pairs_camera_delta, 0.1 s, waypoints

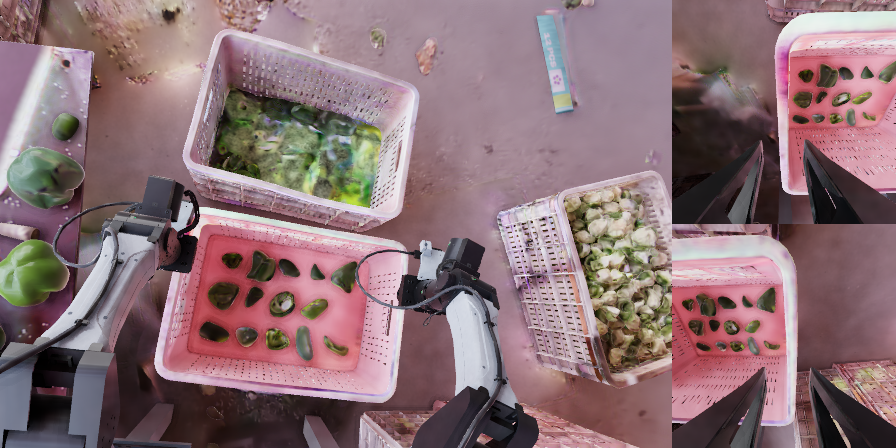R 160 155 898, -21 18 96, 96 20 17, 45. L -318 62 815, -19 19 96, 97 17 15, 44. Camera 850, 20 -18 -96

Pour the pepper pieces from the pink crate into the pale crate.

R: position x=-4 y=+14 z=+22 rotation rx=-2.2 ry=-0.7 rz=-0.9 grip=-1 | L: position x=-5 y=+12 z=+21 rotation rx=-1.8 ry=-1.0 rz=+0.0 grip=-1
